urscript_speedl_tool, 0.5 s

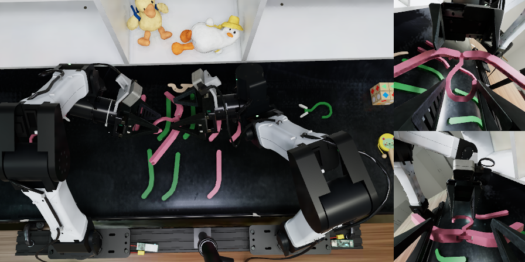R -36 738 228, -99 14 -7, 1 51 86, 86. L -92 770 213, 96 22 -18, -3 -56 -83, 46. Camera 891, 1 97 24, 100 -1 0

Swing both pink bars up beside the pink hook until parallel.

speedl(in_tool([-0.007, 0.001, 0.024, 0.00, 0.00, -0.02]), a=5) # right
rq_move(18) # right
speedl(in_tool([-0.001, 0.000, 0.001, 0.00, 0.00, 0.00]), a=5) # left
rq_move(255) # left
